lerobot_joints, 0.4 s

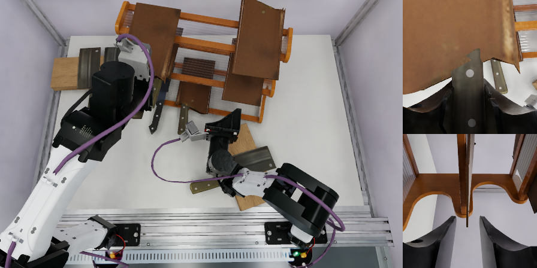R joints 54 110 41 74 63 -95, 356 -102 164, 99 -16 3, -3 1 100, 30. L joints -28 82 90 -40 -13 -5, 374 147 305, 83 -20 -52, -25 -97 -3, 29. Camera 56 15 885, 31 -2 -95, -1 -100 1
{"right_j1.pos": 53.7, "right_j2.pos": 110.3, "right_j3.pos": 41.2, "right_j4.pos": 73.8, "right_j5.pos": 63.2, "right_j6.pos": -94.8, "right_grip.pos": 32, "left_j1.pos": -28.4, "left_j2.pos": 82.4, "left_j3.pos": 90.3, "left_j4.pos": -40.0, "left_j5.pos": -12.9, "left_j6.pos": -5.1, "left_grip.pos": 31}

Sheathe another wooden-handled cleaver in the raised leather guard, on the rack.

{"right_j1.pos": 53.2, "right_j2.pos": 110.0, "right_j3.pos": 41.2, "right_j4.pos": 73.9, "right_j5.pos": 64.6, "right_j6.pos": -95.6, "right_grip.pos": 32, "left_j1.pos": -28.4, "left_j2.pos": 83.0, "left_j3.pos": 92.5, "left_j4.pos": -38.5, "left_j5.pos": -13.3, "left_j6.pos": -4.7, "left_grip.pos": 0}
